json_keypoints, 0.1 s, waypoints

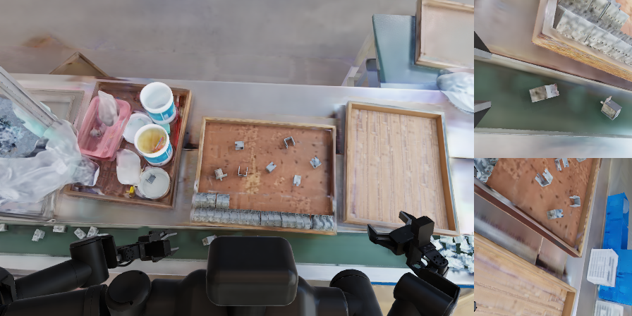R 260 -419 215, 75 35 -56, 40 -92 -4, 107. L 171 243 83, 30 -55 -78, -95 -21 -22, 43. Camera 47 19 1227, 36 2 -93, 5 -100 0
{"right": {"points": [169.6, -460.8, 281.8, 234.7, -360.9, 217.1, 285.1, -476.9, 212.4]}, "left": {"points": [135.9, 308.4, 176.8, 141.6, 236.4, 76.0, 201.3, 249.5, 89.5]}}

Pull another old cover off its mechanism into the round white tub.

{"left": {"points": [128.3, 281.0, 164.3, 132.8, 203.0, 67.8, 193.8, 218.8, 79.1]}}
